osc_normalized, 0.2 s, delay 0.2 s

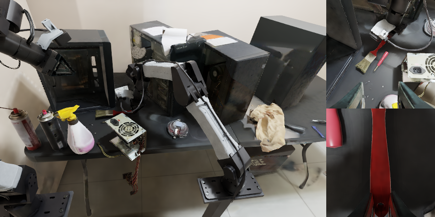R 425 14 22, 2 28 -96, 100 7 4, 18. L 292 213 308, 49 -55 -68, -74 -67 1, 36. Camera -244 -3 566, 77 -15 -62, -14 -99 7

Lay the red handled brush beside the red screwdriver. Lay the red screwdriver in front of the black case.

[0.001, 0.000, 0.004, 0.000, 0.000, 0.000, 1.00, 0.000, 0.000, 0.000, 0.000, 0.000, 0.000, 0.27]
